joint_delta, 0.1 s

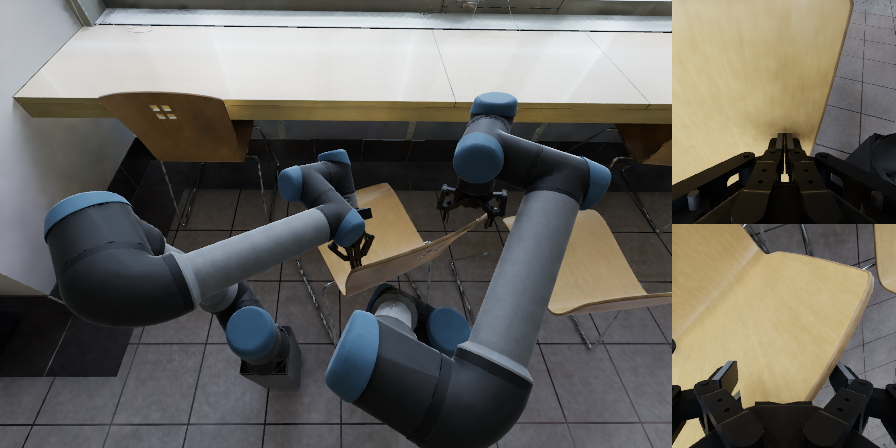R joints -209 -122 106 -64 -103 -10, 221 -284 72, -26 -11 -96, -29 -94 19, 85. L joints -233 -104 120 -86 -134 118, 154 -18 -40, -71 -22 -67, -30 95 1, 1. Camera -192 48 684, 55 -1 -83, 0 -100 1

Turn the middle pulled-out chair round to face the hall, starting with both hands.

R507516492485500485499 L495499501481489478499
